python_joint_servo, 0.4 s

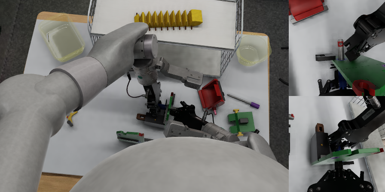R joints -7 13 -20 -80 -42 -13 31, 380 -20 47, 49 66 -57, 83 -15 53, 0. L joints -58 3 99 -33 -23 19 -63, 401 28 33, -27 -25 -93, -96 6 26, 16. Camera 96 34 1021, 32 4 -95, 11 -99 0
right.servo_j([-0.124, 0.223, -0.352, -1.403, -0.740, -0.229, 0.546])
right.gripper.move(0.000)
left.servo_j([-1.015, 0.045, 1.736, -0.575, -0.403, 0.332, -1.098])
left.gripper.move(0.016)

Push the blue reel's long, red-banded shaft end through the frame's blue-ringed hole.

right.servo_j([-0.144, 0.238, -0.342, -1.438, -0.729, -0.227, 0.558])
left.servo_j([-1.036, 0.069, 1.736, -0.613, -0.409, 0.348, -1.107])
left.gripper.move(0.031)
